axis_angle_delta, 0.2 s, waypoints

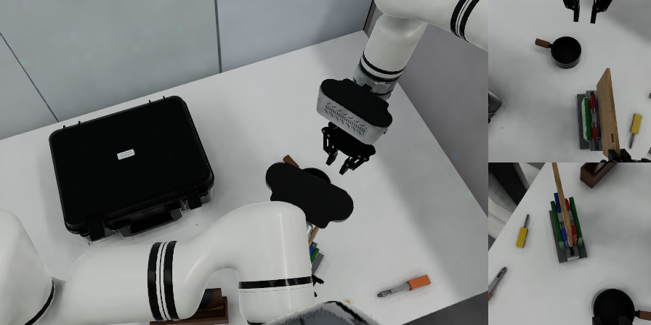R 374 -267 183, -11 15 -98, 88 47 -3, 21. L 224 -112 201, 17 -21 -96, -78 -62 0, 5. Camera 90 12 841, 45 -17 -88, -35 -94 0

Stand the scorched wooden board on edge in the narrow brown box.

right position: 0.0 0.0 0.0; gripper: 2.2
left position: 0.0 0.0 -3.5; rotation: -0.28 -0.18 -0.94 1.1; gripper: 0.0
